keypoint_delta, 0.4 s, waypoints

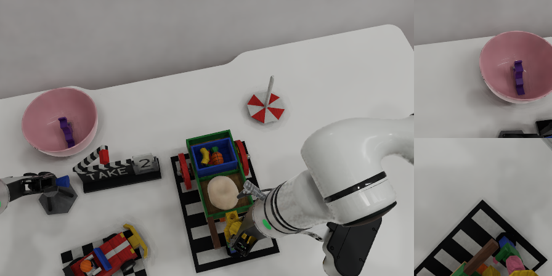R 55 668 183, -23 96 13, -50 -1 -86, 27. L -296 656 262, -4 86 50, 100 -1 8, 59. Camera 804, 0 89 46, 100 0 0

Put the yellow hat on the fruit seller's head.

R501506499487500477515500524 L500500500505500501496500500
